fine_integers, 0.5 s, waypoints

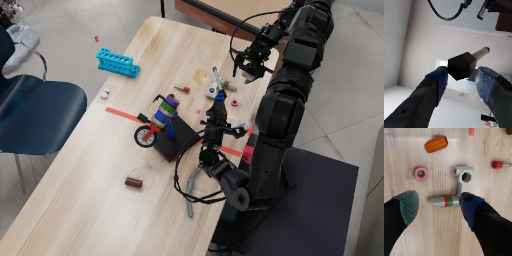R 177 -185 159, 32 25 -91, 94 3 34, 39. L 191 -6 259, 18 -94 28, 4 -27 -96, 27. Camera -20 739 1240, 21 -52 -83, -93 -38 0
17652,-18498,15926,20512,22080,6321,3885,19135,-642,25899,-1774,17997,-23933,2671

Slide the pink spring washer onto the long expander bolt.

18717,-15046,23498,16275,22909,14008,4030,19126,-636,25888,-1777,18004,-23934,0
